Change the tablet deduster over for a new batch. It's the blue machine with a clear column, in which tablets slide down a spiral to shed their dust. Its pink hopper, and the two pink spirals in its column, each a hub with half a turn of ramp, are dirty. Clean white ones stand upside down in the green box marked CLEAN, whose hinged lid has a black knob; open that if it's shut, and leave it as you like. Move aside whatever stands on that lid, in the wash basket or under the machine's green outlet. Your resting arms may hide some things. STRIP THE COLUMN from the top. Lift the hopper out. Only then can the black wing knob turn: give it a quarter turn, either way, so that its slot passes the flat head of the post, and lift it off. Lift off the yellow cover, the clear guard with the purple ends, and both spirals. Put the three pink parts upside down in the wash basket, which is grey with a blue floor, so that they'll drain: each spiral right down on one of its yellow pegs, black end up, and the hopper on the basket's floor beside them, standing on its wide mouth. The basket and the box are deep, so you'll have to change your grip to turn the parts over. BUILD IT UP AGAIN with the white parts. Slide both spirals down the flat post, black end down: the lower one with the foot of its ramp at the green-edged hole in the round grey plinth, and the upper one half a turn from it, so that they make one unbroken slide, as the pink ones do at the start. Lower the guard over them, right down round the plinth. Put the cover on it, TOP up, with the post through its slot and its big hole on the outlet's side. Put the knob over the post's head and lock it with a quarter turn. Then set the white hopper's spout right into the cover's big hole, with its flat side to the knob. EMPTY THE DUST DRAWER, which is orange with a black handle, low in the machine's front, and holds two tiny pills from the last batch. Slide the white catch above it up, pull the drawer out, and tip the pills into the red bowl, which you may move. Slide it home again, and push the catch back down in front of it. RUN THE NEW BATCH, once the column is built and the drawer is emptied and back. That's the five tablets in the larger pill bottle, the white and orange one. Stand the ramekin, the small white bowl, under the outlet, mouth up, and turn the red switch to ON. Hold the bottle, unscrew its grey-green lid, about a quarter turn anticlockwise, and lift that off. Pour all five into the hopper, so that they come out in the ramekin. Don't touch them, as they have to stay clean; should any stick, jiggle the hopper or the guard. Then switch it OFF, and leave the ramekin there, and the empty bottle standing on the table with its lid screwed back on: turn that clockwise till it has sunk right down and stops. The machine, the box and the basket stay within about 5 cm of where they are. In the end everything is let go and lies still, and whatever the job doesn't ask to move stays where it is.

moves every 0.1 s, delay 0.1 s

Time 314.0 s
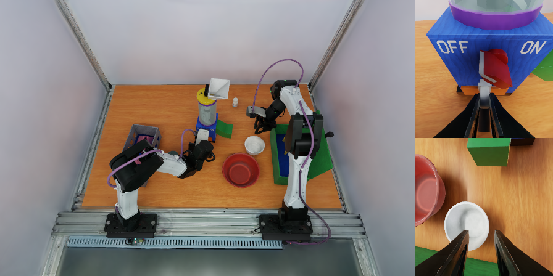C559 R556720394453586479501525597031 L497726387515547587599500483012

L499502499499500501500
L498497498
L498492498
L499486499
L499480499
L499480499
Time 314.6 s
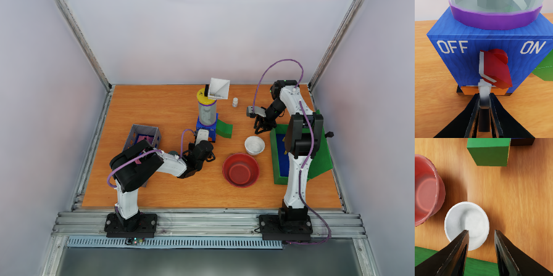C559 R556720394453586479501525597031 L497726387515547587599500483012

L499482499
L499487500
L500490500
L500490500
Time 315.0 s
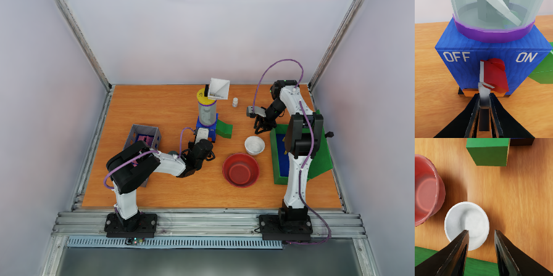C559 R556720394453586479501525597031 L497724387515547587599500483012

L500490500
L500491500
L500493500
L500494500501500499520
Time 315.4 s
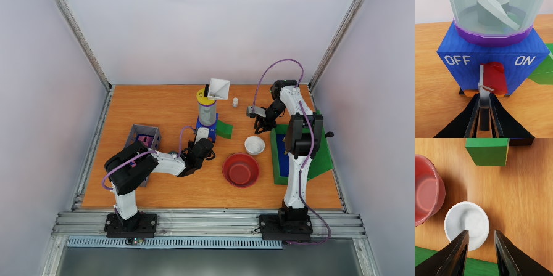C559 R556720394453586479501525597031 L497723387515548586599501483012

L500494500501500499520
L501495501502500499516
hold
L501502501
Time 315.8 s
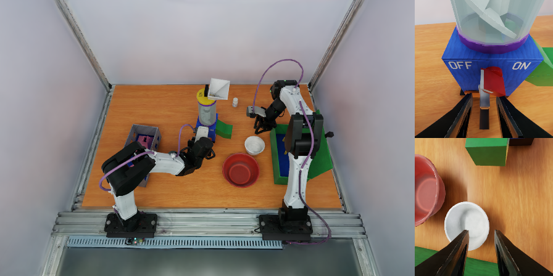C559 R556720394453586479501525597031 L497721386515548586599500483031

L500502501
L500502501
L500501501
L501501502501499499500
L500509500
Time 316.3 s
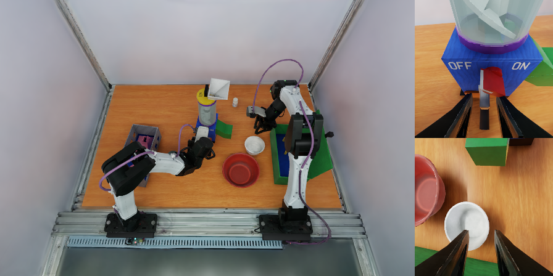C559 R556720394453586479501525597031 L497721386515548586598501483031

L501516499
L500525497499499498500
L497533495
L494539491495499502500
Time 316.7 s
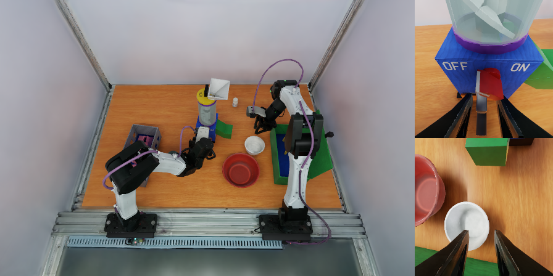C559 R556720394453586479501525597031 L498723387516546588599499483031

L494541489494499502500
L495531490495499502500
L495522491496499501500
L496515492497500501500
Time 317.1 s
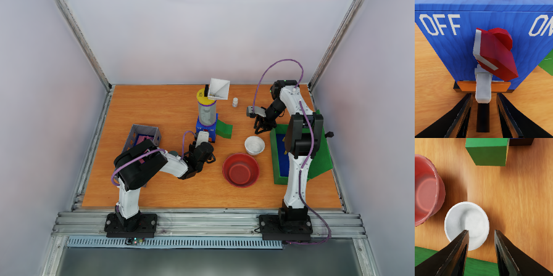C559 R556720394453586479501525597031 L497730386515548587599500483031

L496513493
L495514493497499501500
L495514493496499501500
L495514493497499502500
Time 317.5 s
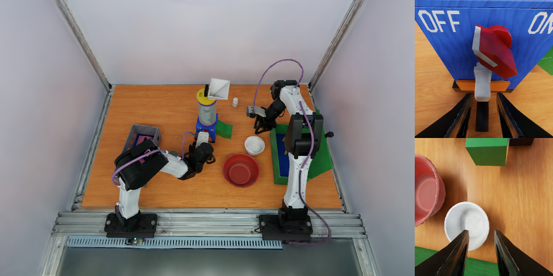C559 R556720394453586479501525597031 L497731386515548587599499483031

L496510495497500501500
L497507497
L498503499
hold
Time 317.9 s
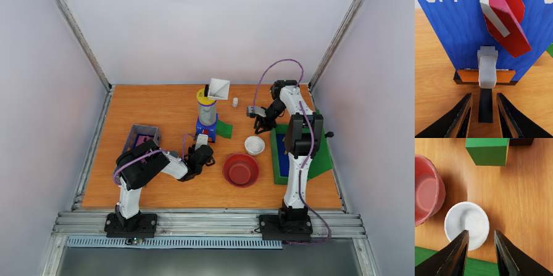C559 R556720394453586479501525597030 L496734385514549586599500484031

hold
L500501500499500501494
L500501500499500501494
L500500500500500501489
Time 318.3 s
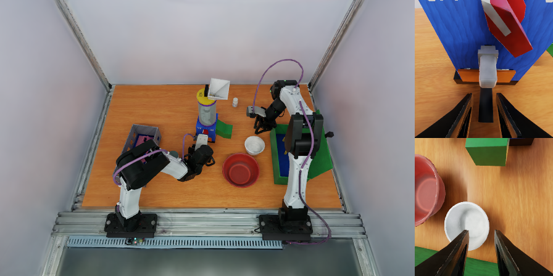C559 R556720394453586479501525597030 L496734384514550586599500484028

L501499501500500500489
L502498501500500500489
L501498501500500500490
L501498501501500500492
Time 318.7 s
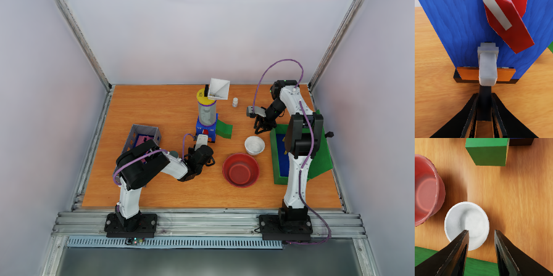C559 R556720394453586479501525597030 L496734384514550585599500484015

L500498501501500500495
L500498501501500500495
L500498501501500500504
L500498501
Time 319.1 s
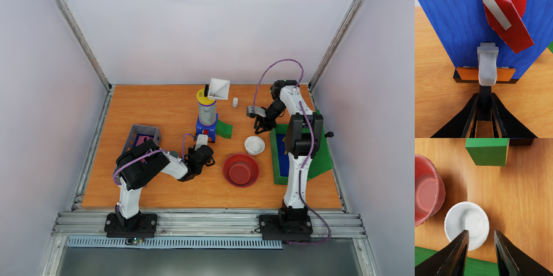C559 R556720394453586479501525597030 L496734384514550585599500484015

L501498501
L501498501
hold
L500498501
L500499501
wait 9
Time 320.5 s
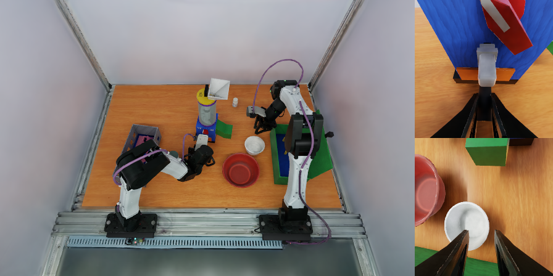C559 R556720394453586479501525597030 L496734384514550585599500484015

L497499489
L494499478500498499500
L491500464
L489499455
L487499451
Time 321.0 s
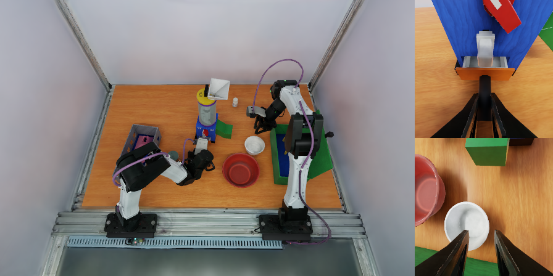C559 R556720394453586479501525597030 L495735379514549586599501484015

L485498452498497499500
L485499452498497500500
L484499452498497500500
L482496452498498505500
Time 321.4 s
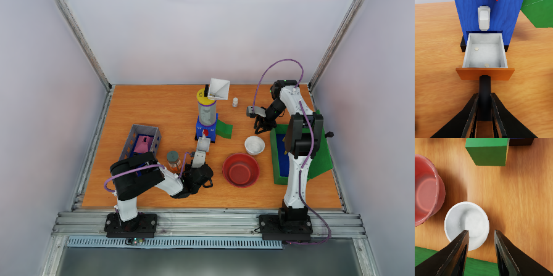C559 R556720394453586479501525597030 L494734364515549586598501482015

L478493454499499510500
L480478463500502520500
L481467470502505529500
L487456477504509537500
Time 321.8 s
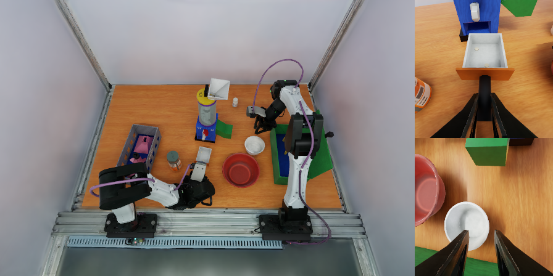C559 R556720394453586479501525597030 L493731350516550585597508477015

L495448479506512541500
L503450480508516548500
L506454480509518554500
L512463484511519557500
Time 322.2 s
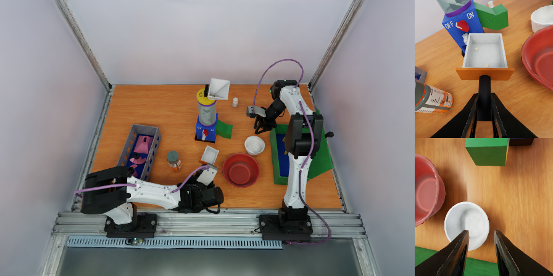C559 R556720394453586479501525597030 L499715343514549586587535466015

L518471486512520559500
L524486491513520560500
L530492494513520559500
L532497498513520556500
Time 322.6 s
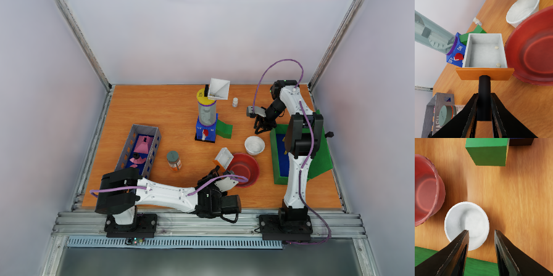C559 R556720394453586479501525597030 L511707339510546588554572456015

L532499500513520554500
L520496503513518552500
L512493504512517550500
L506490504512516549500
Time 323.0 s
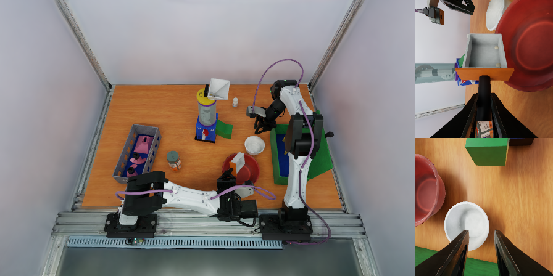C559 R556720394453586479501525597030 L523709339507541591508591458015

L505489504512516548500
L507490503512515548500
L509492502512514548500
L514492500511514547500
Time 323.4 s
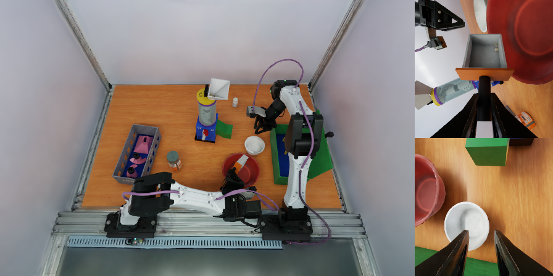C559 R556720394453586479501525597030 L526709340506536593465588469015

L514492499511514547500
L514493497511513547500
L515494497512513547500
L514494496511511540500
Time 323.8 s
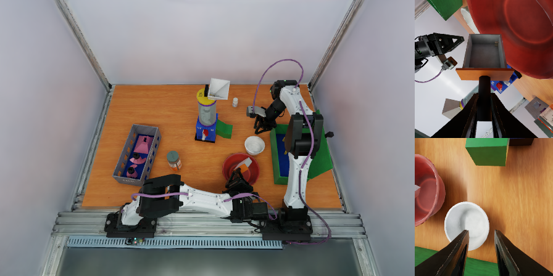C559 R556720394453586479501525597030 L532709340506530595430569482015

L511495496510509535500
L506493497507505523500
L503491498505503514500
L499491499504501509500
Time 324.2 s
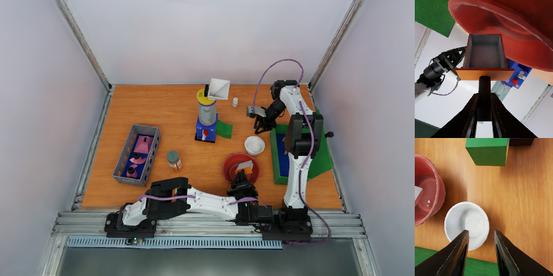C559 R556720394453586479501525597030 L536710339506526596412548493015

L497492499504501507500
L497492499503500505500
L497493499503500504500
L497494499502500504500
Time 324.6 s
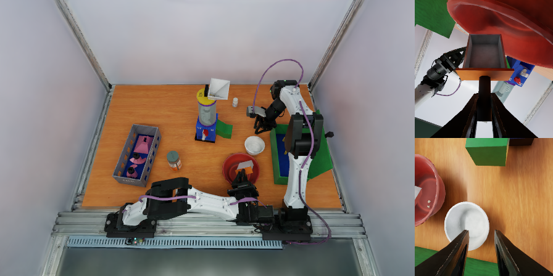C559 R556720394453586479501525597030 L536710339506525597411545494015

L497495499502500503500
L497497499
L498498500
hold
